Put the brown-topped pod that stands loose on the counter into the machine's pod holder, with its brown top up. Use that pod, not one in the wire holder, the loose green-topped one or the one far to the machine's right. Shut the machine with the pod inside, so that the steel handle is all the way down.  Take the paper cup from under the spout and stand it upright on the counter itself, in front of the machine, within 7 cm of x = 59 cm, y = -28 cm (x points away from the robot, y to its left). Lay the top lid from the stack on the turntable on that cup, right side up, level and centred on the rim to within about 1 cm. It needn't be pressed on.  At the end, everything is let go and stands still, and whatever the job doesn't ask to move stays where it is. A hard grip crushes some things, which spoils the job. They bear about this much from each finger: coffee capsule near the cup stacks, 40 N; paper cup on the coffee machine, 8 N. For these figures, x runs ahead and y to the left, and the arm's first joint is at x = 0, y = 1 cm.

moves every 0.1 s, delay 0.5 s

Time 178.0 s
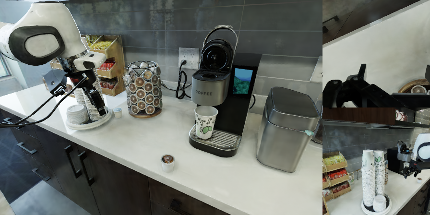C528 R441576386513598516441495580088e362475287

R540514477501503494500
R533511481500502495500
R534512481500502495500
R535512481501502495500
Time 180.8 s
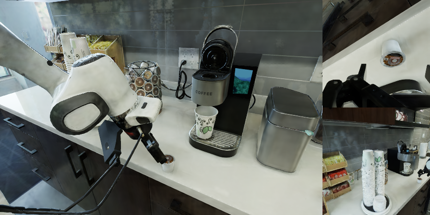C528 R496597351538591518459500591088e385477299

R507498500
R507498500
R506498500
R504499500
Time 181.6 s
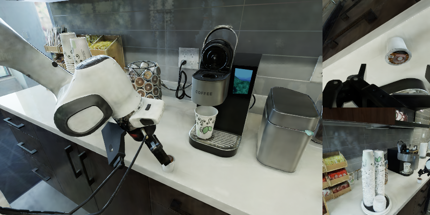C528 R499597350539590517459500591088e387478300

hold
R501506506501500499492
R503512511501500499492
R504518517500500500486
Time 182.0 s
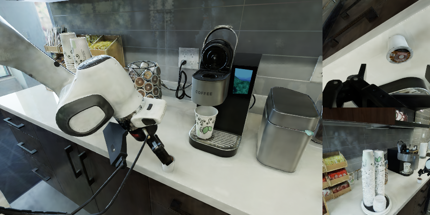C528 R500597350539590517459500591088e388478301

R504521521500500500492
R504516519500500500494
R504516516
R504515512
R503514509
R502510508
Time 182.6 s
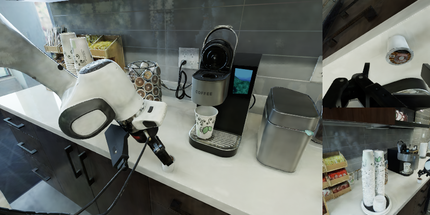C528 R501599352540590518459501591075e390479302

R501509507
R501508506
R501508506
R502509506
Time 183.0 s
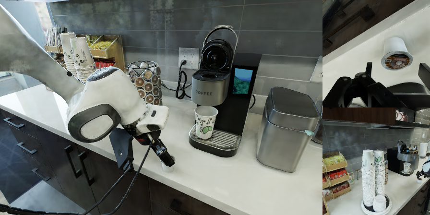C528 R502604355540590517458501591072e394481306

R502509505
R502507504
R501504503
R501501503
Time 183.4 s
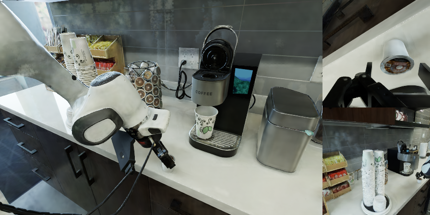C528 R503607356540590517459501591072e396482308

R500500503
R499499503
R499499503
R499500503
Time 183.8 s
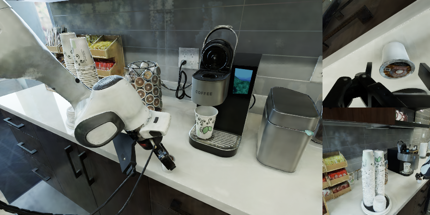C528 R503610356540590517459501591072e398483309

hold
hold
hold
hold
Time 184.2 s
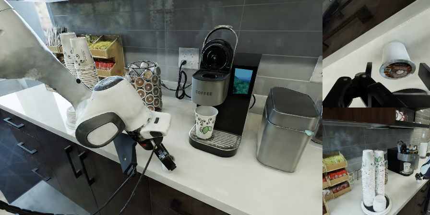C528 R504610356540590517459501591072e398483309

hold
R500500500500500500464
R500500500500500500464
R500500500500500500466
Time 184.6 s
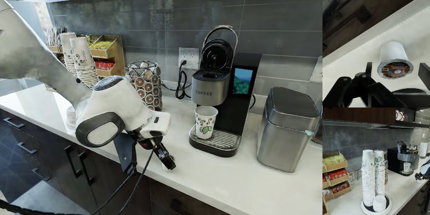C528 R504610357540590518459500591072e398483309

R500500500500500500477
R500500500500500500487
R500500500500500500492
R500500500500500500492
R500500500500500500492
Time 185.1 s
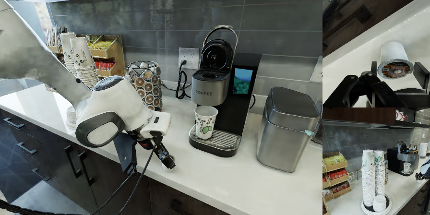C528 R504610357540590518459500591055e398483309

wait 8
R500478500
R500455500
R503435502500498501490
R503422504500496501490
R505419507500493501490
R507421509499491501490
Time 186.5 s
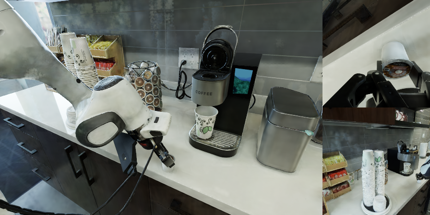C528 R504610357540590518459500591045e398483309

R510426510499490502490
R513429512499489502490
R515430513499489502490
R516430513499489502490
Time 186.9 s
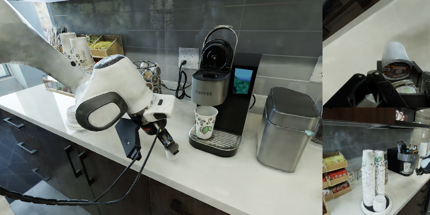C528 R507594359541589520457500590045e393480305

R517430514499489501490
R518430514499489501490
R519433515499489501490
R522436517499489502490
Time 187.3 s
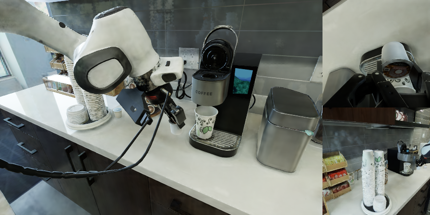C528 R512571363540588524448500586045e386478301

R529445525499490502490
R537454532499491502490
R537470532498493501490
R534483527498495501490
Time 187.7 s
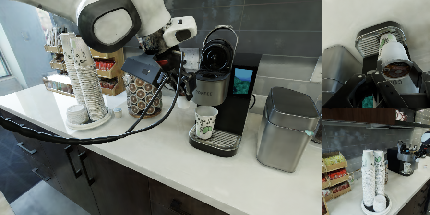C528 R517550368538588529439500579045e386478301

R528492521498497501490
R521494515498498502490
R516494510498498502490
R512493507
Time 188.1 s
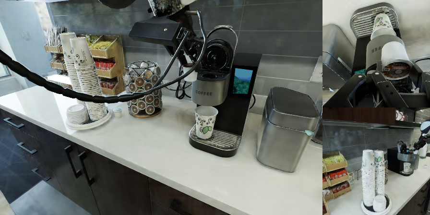C528 R523532375535587534431499573045e391480304

R510493505
R508494505
R508494505499499501490
R507495504
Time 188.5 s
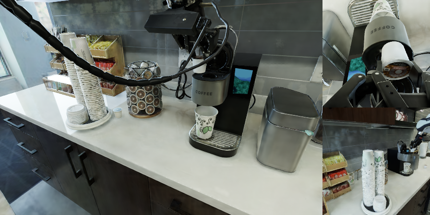C528 R530529382534587535429500570045e400484310

R505496502
R503498500
R501498498
R500498498
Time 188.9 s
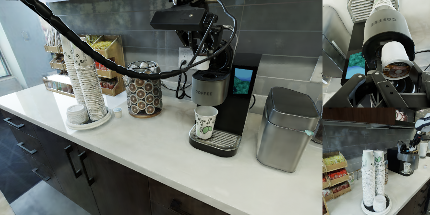C528 R533528385533588535428500569045e403486312

R500498497
R499498497
R500499497
hold
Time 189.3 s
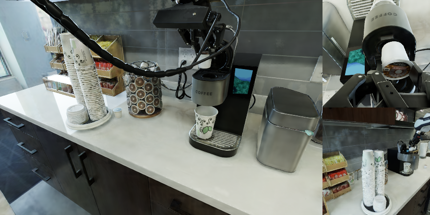C528 R534527386534587535427500569045e405488313

hold
hold
hold
hold
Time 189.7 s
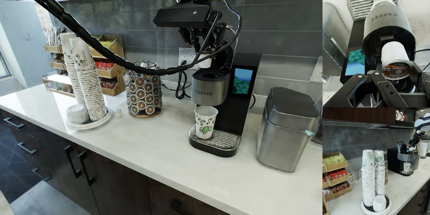C528 R534527386533588535427500569045e406488313

hold
hold
R508501509
R516503518
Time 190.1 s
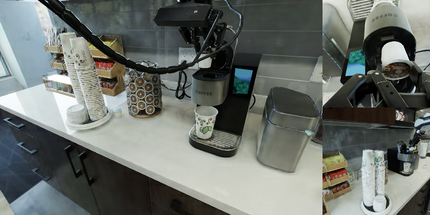C528 R534527386532588535427500569045e406489314

R524505526
R530507533
R524511527
R517513518
R510514509
R505512504
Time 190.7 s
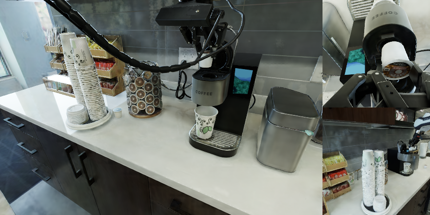C528 R536527388532588534427500568045e408490315

R503510502
R502512502
R501516502
R500518503
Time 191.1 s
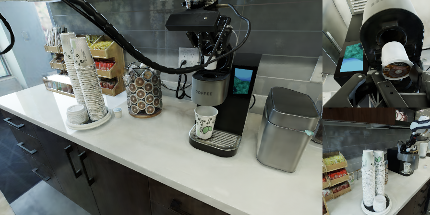C528 R542531394532589533427501568045e415497320

R499518503
R498512502
R497509502
R497508502
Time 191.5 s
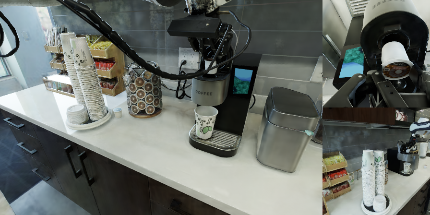C528 R542535394531589533427501568045e416499321

R496508502
R496509502
R496509501
R496506501
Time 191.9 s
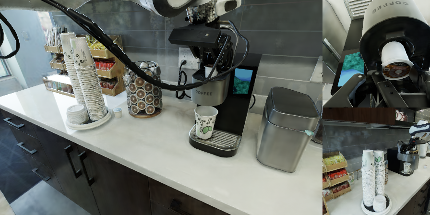C528 R543540394531589533427500569045e416499321

R496503500
R496501500
R496500500
R496499500
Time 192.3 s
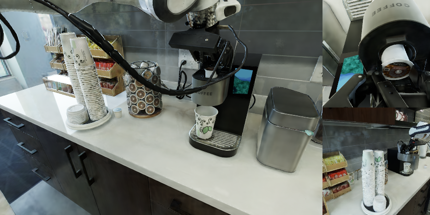C528 R543543394531589533428500569045e416499321

R496499500
R496499499
R496501499
R496502499
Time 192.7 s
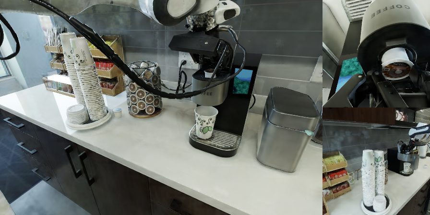C528 R543544395531589533428500569045e416498321

R496503500
R497503501
R499502501
hold
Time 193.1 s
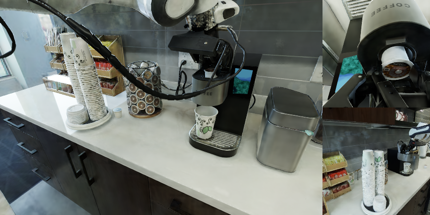C528 R543543395533588534428500569045e415497320

hold
hold
hold
hold
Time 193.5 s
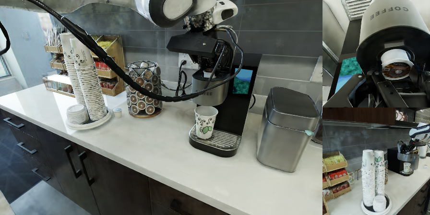C528 R542544394532588534427500569045e414496320

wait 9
R501500500500500500518
R501501500500500500518
R501501500500500500518
R501501501500500500509
hold
hold
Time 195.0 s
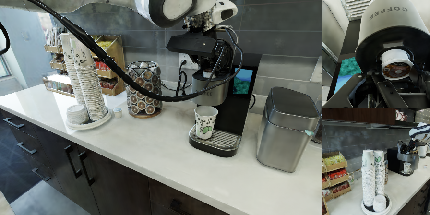C528 R542544394532588535427500569045e414496320

hold
hold
hold
hold
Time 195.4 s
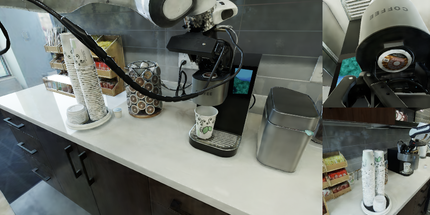C528 R542544394532588535427500569063e414496320

hold
R492485493504504496500
R485469487508508492500
R476460493511513488486
R465457499512516487486
R458462509511518487474
R456468516510519487484
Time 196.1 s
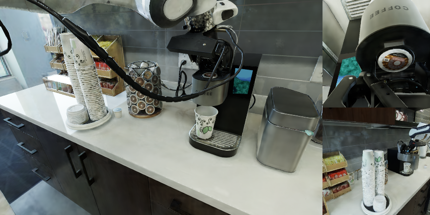C528 R543544395533588535427500569063e413496319

R461473523509519486471
R468476528510519486479
R479481533509518487480
R489485537508516488490
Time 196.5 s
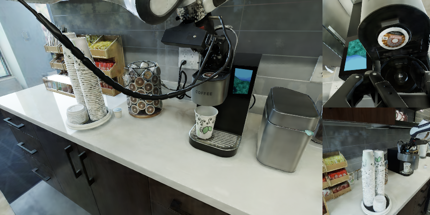C528 R542531396548579539436501577049e406490317

R497488535506513490493
R506489539505512490492
R513488543504512489493
R517488547504513489492
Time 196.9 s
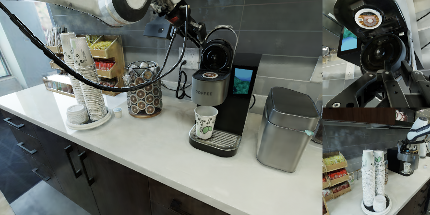C528 R534521405566567534453502588020e397485316

R514492535502510491500
R519496535502511491500
R525498534501513490500
R524499527501511491490
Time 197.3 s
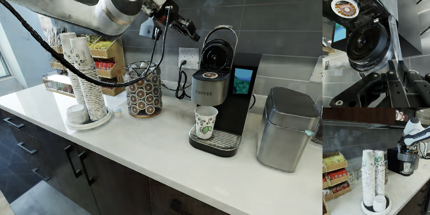C528 R532517415576558528465500594008e395486321

R528505526501511491497
R533511522501511490497
R534511511500509492500
R533509502500507493500
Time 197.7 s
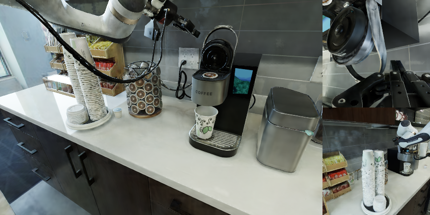C528 R535515426583551522475499597004e398493331

R530505493500505495500
R528501484500503497500
R526500481500503498500
R523501480
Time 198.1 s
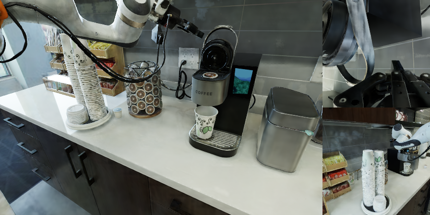C528 R542517434588545515484499599000e403503340

R512498478501500500500
R501495475
R491492471500497502500
R484491462499497503500
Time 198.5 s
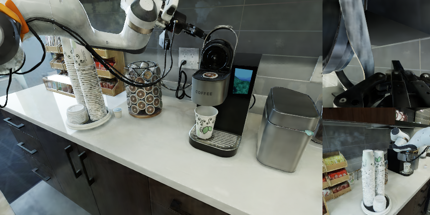C528 R549520433590542511488501599000e408510344

R477491452498494505500
R472493446498490507500
R468500440497487509500
R465506438497484510500
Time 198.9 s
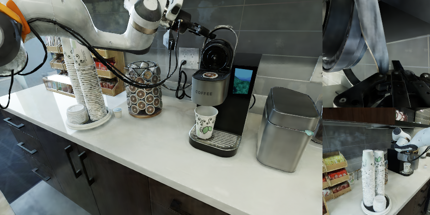C528 R552518430591540511488500599000e409509342

R467513451497487509500
R466520454497486509500
R465525456497486509500
R469525466498488508500
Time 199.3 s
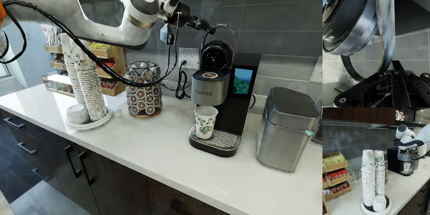C528 R549512422590540516482499598000e404500336

R470528463498488508500
R470531462498488508500
R473527469498490506500
R475531468498490505500
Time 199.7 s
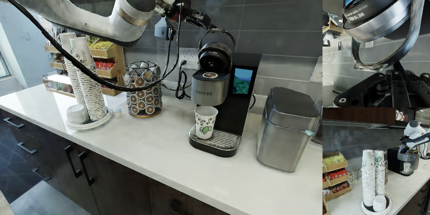C528 R545510408586545525472501596000e399489324

R475534469498490505500
R477531475498491504500
R479532478498493503500
R480530482499494502500
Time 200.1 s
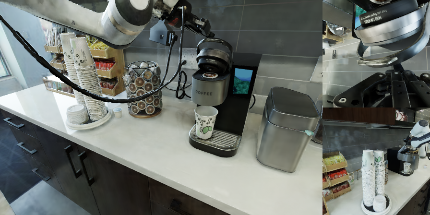C528 R541516398580551531463500593000e396484315

R481529485499494501500
R482523488499495501500
R483520489499496500500
R484517491499497500500
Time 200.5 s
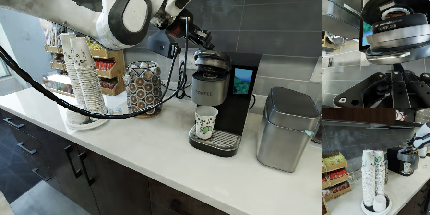C528 R540523390576555536457500590000e394482310

R484516492
R485515493
R485515493
R485516493
